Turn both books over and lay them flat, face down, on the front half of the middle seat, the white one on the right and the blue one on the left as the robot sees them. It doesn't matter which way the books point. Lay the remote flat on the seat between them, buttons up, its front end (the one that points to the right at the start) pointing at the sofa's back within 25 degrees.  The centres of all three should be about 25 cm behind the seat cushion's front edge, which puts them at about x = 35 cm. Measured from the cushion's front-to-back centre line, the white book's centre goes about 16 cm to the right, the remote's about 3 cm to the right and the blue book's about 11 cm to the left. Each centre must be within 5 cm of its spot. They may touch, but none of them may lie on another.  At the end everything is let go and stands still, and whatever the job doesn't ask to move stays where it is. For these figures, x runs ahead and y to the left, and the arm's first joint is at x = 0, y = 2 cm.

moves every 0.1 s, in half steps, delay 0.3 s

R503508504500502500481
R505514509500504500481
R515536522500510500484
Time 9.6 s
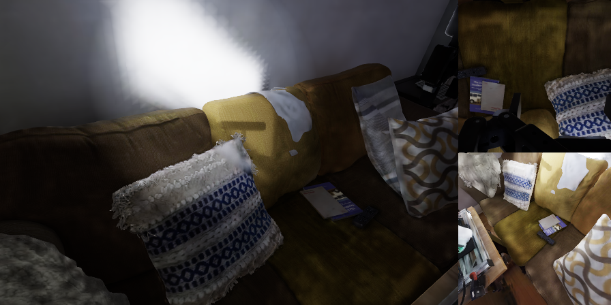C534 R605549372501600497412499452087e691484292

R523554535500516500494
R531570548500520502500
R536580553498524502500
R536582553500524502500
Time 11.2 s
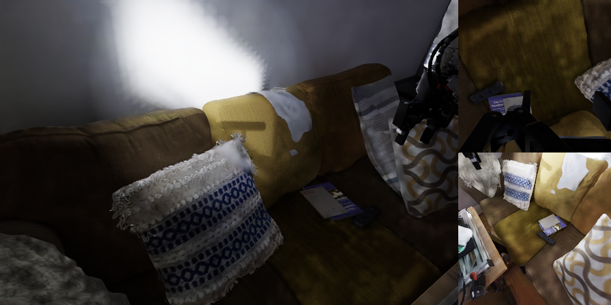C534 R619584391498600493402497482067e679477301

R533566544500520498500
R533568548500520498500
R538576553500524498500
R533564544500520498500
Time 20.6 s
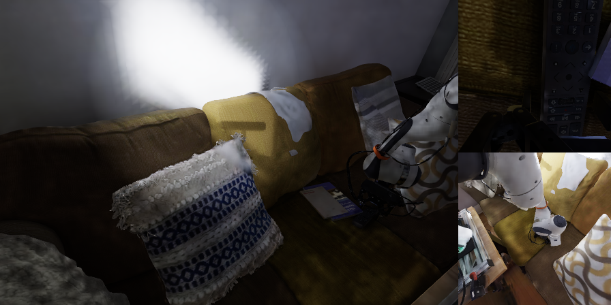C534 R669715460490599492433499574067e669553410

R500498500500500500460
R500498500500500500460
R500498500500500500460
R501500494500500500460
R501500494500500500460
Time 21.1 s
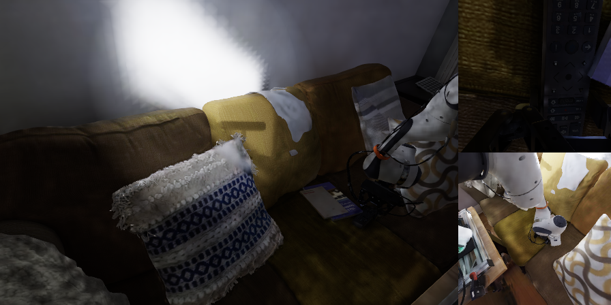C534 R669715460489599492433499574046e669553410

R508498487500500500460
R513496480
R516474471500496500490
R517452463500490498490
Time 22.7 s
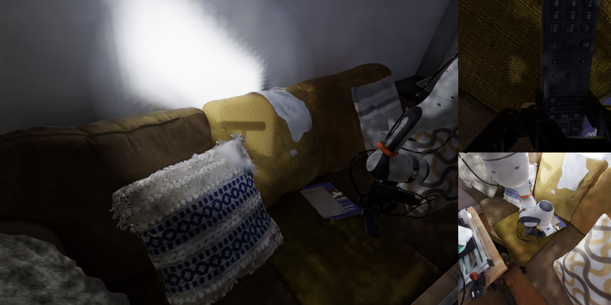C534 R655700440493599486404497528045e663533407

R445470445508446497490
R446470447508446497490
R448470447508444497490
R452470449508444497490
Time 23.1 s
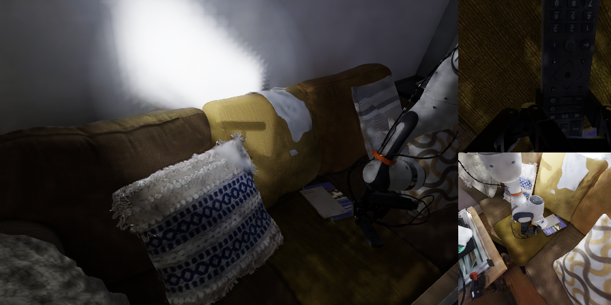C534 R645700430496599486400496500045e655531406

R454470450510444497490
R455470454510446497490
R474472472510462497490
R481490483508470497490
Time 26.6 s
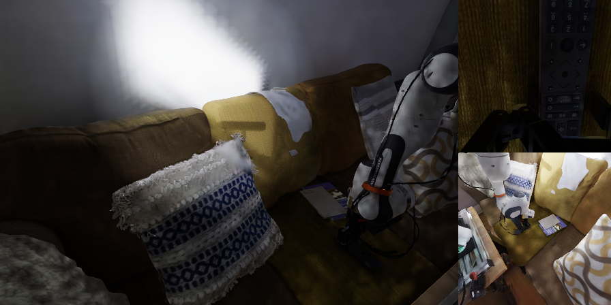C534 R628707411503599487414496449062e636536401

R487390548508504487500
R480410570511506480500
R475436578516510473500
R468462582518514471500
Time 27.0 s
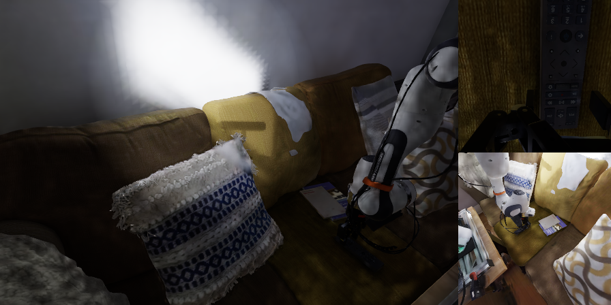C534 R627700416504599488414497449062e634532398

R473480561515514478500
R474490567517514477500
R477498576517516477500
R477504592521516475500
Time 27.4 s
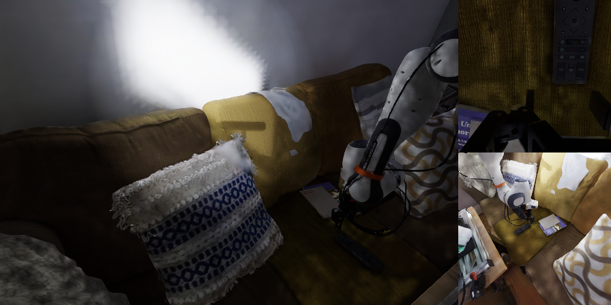C534 R622693427515599496414511450062e625527391

R479504574517514481500
R471506577517514479500
R469506579519514479500
R467506594522516474500
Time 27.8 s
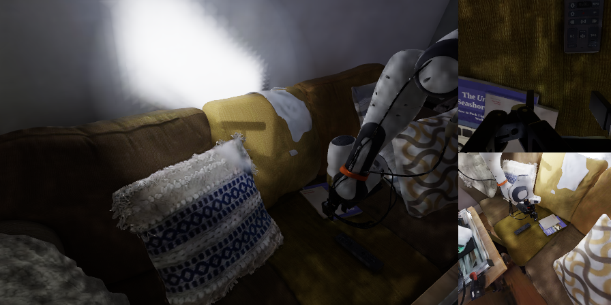C534 R619692438525597502415524454062e616530385

R470504573519514481500
R468506571517512481500
R470506569518512483500
R472504571518512483500
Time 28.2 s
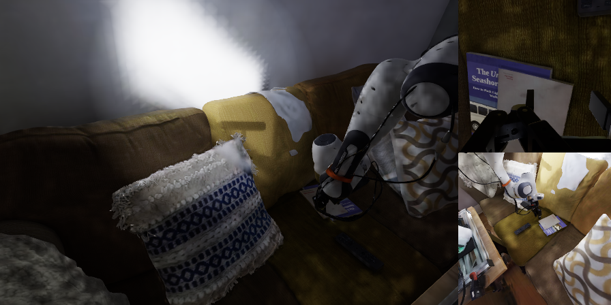C534 R616693449536593509416536459062e609538381

R475502560516512485500
R475502550514510488500
R478502542513510490500
R479500537511510492500
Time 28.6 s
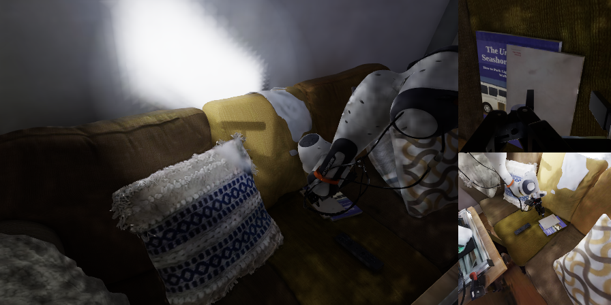C534 R613694457543589513419545464062e606546379

R481498533511508492500
R482496529509508493500
R485496522509508495500
R485494520509508495500
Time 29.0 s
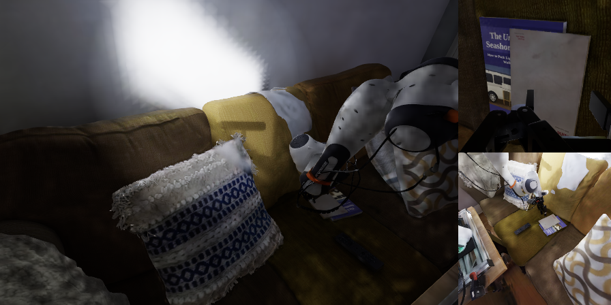C534 R612695462547587515420550466062e605551379

R485494520509508495500
R485494518509508495500
R486492514507506495500
R489492508508506497500
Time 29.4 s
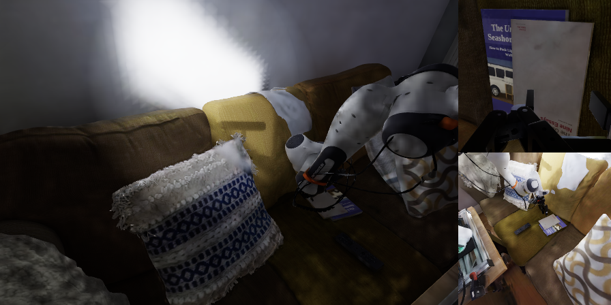C534 R611695465550585517421552468062e605555379

R491492505506506497500
R492492503506506497500
R492490501506506499500
R492492501504504499500
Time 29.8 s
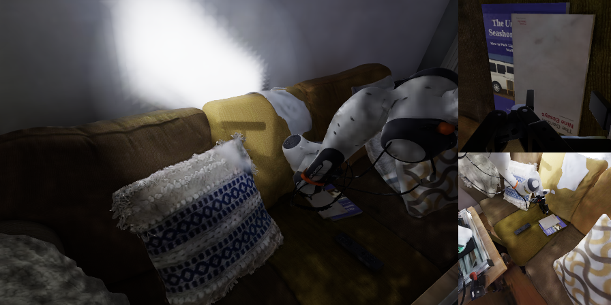C534 R610696467551584517421554469062e605556379

R494494499
R498496498
hold
hold
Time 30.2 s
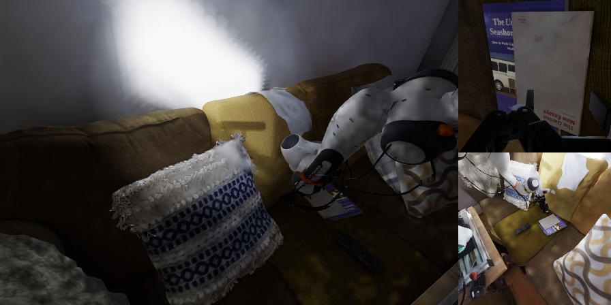C534 R609695467552584518421555472062e605557378

hold
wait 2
R502510498500500500480
R502518498500500500480
R502542498500500500484
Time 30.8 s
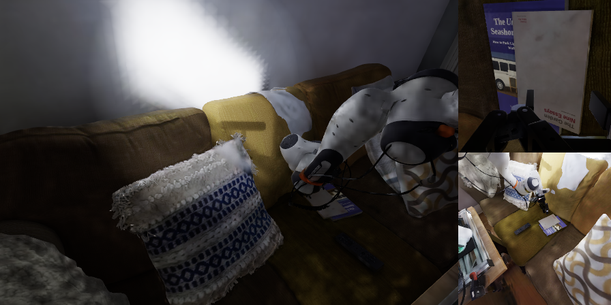C534 R609694467552583519421555472062e605557378

R500562498500498502493
R500570500
R498572502
R497568507
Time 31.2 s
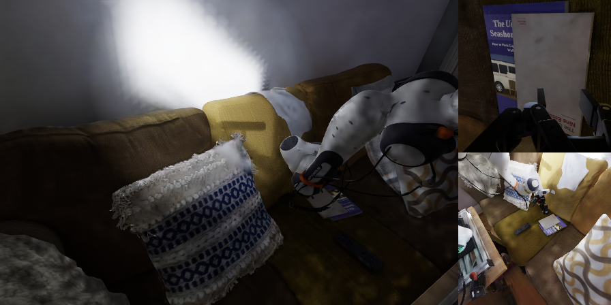C534 R610697467553583518422556472041e605560378

R496562511
R500548512499500506500
R504536514499500506500e531522530
R510524515e526512528
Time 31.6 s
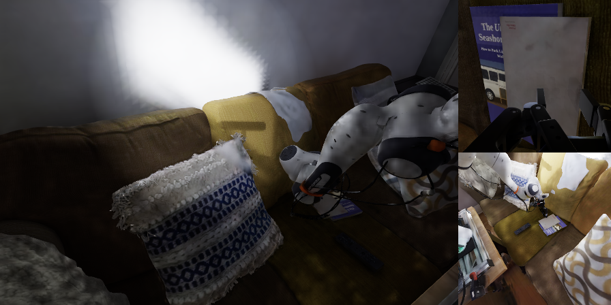C534 R612706466554582519423557471041e606566378

R513516516500500502500
R517510518502500498500
R516510516503498493500
R520510513505498491500
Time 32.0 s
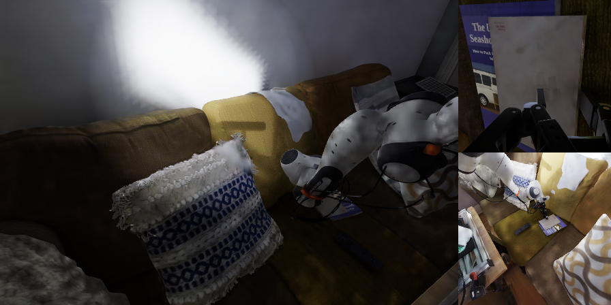C534 R614709467553583518422556472041e609570380

R522508515506498489500
R520508513505498491500e516514514
R520508513504496489500e516514514
R518508513505498491500
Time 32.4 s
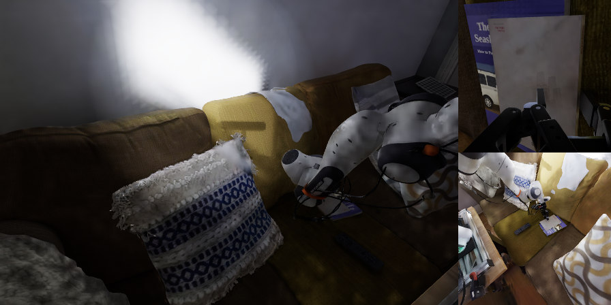C534 R616709469556581519424559473041e610571381

R516508512503498493500
R514506510503498493500
R514506512503498493500
R510506511503498493500
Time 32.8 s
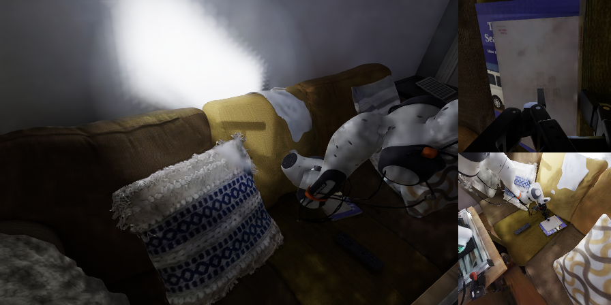C534 R620710470560577521427563474041e611573381

R508506511e516508514
R508506511e514506514
R507506509
R505506507
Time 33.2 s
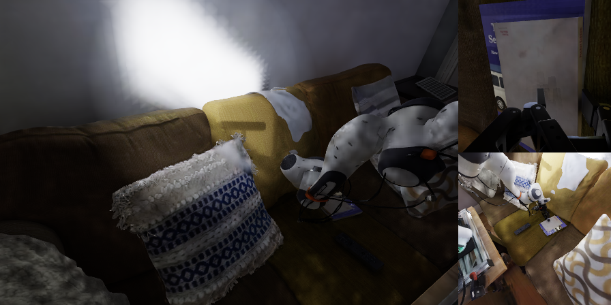C534 R621710470562576522429565475041e611574382

R503506506
R503506504
R500506502
R500504500
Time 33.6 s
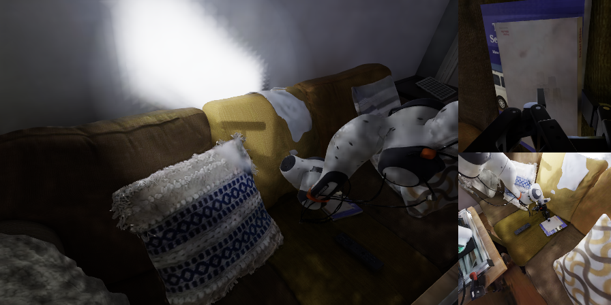C534 R621710471562575523430566475041e612575382

hold
hold
hold
hold
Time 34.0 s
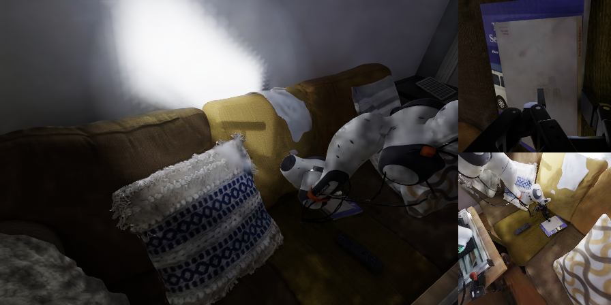C534 R622710471562575523430566474041e613575383

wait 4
R500502498500500502460
R500502498500500502460
R500500500500500502462
R503496504500500500471
R505486503500500500475
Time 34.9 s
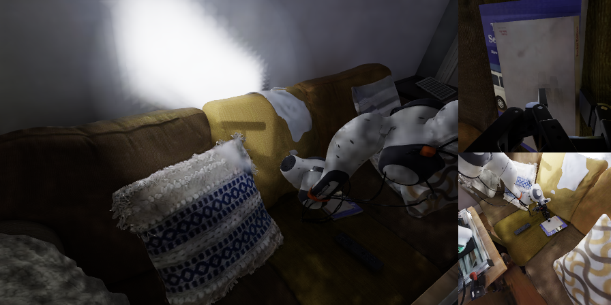C534 R621711471562575522429566474029e613575383

R507478505500500500476
R511456506500500500477e496446513
R515434506e490422514
R527410506498502502479
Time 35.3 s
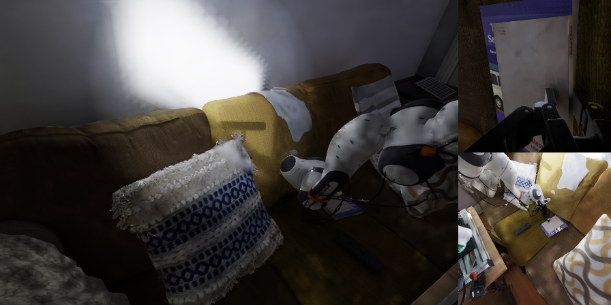C534 R621711471562575523429566474023e613574383

R535394503496502503480
R544376499495502509483
R550364497492502513485
R545370491489500518487
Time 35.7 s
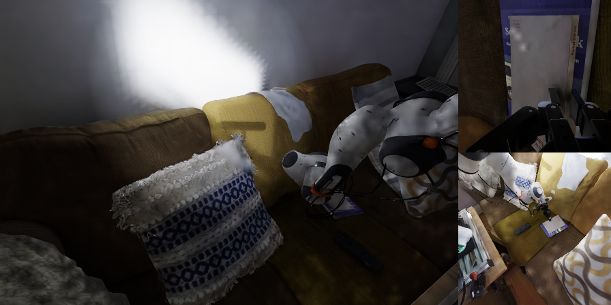C534 R624702475563574524430567475015e613566385

R536378485485498522488
R523404478485498520490
R512426474486496516492
R502452469489496510492
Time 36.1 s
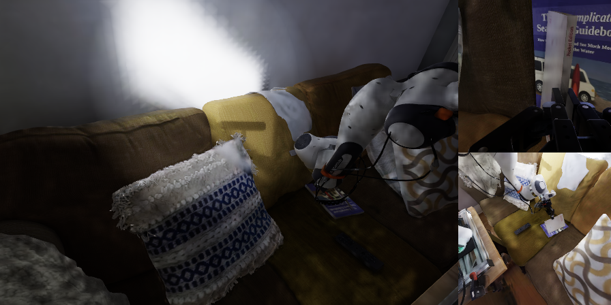C534 R631688479558579523425562476008e614551388

R494468473491496507492
R493478477492496503492
R493480483494494503492
R494480489494494503492
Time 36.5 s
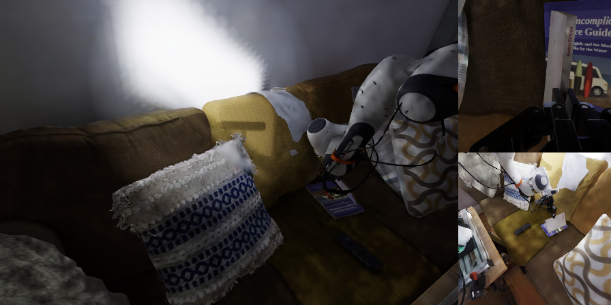C534 R633681477553583520421556475008e616541389

R497478490494494503492
R497478492
R497482494
R499490496
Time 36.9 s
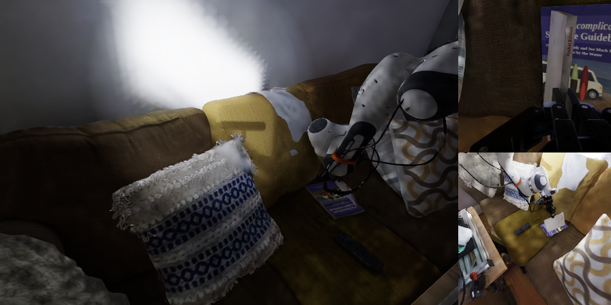C534 R633681476552583519421555473008e616539389

hold
R502504500
R502506502
R501506504
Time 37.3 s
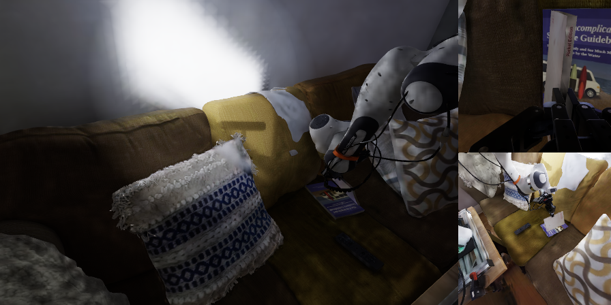C534 R632677475551584519421554471008e617536388

R501504504
R499504504
R499504504
R499504504
R499504504
R499504504
R502500500500502502492
R507498495499502506492
R519490481496506515492
R531480465493508523492
R544466443489512536492
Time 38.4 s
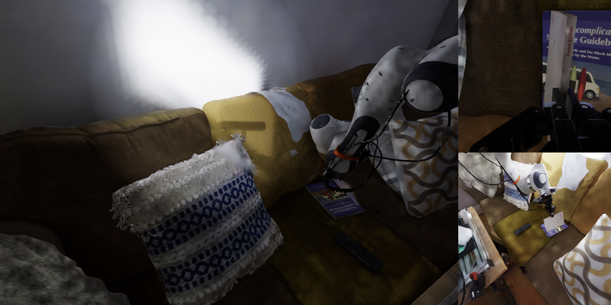C534 R632678475550584518421554471008e618535389

R552450426484514545492
R539450434487512536492
R539442425486514541492
R537442420486514543492
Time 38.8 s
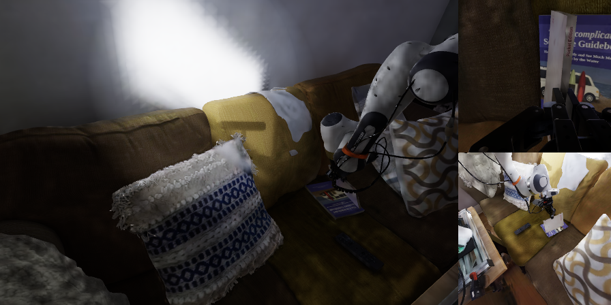C534 R638678472539591515414542472008e625529392

R524454428487512534492
R535452424487512538492
R539452421486512543492
R544460413485512551492
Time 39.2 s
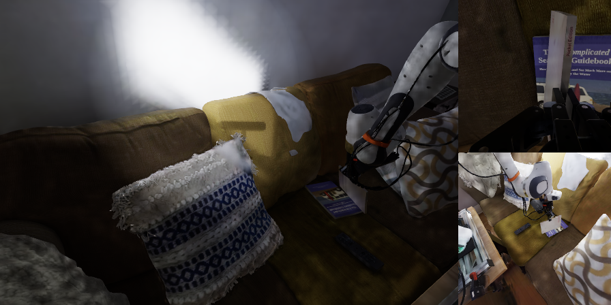C534 R644673465522597508406523476008e641518395

R554466411486512555492
R556482411488510554492
R552498411490508554492
R541512411490508554492
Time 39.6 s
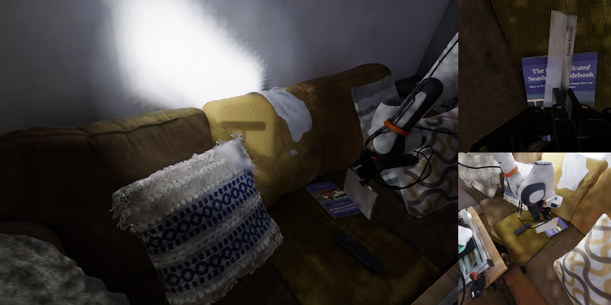C534 R650669455499600500402499480008e664510396

R532524414490506556492
R526534419490506558492
R524540420488506558492
R521540422489508560492
